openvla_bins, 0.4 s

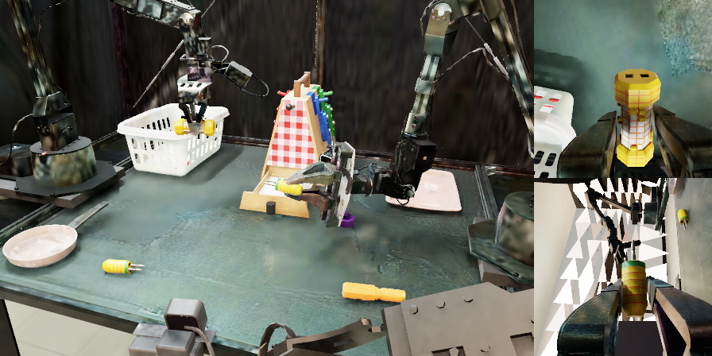R 42 16 755, -97 1 -24, -10 90 42, 19. L -149 -109 926, 2 91 41, -2 41 -91, 26. Camera 432, 0 -92 -40

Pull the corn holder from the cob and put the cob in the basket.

128 128 128 129 128 128 0 112 115 158 126 117 124 0
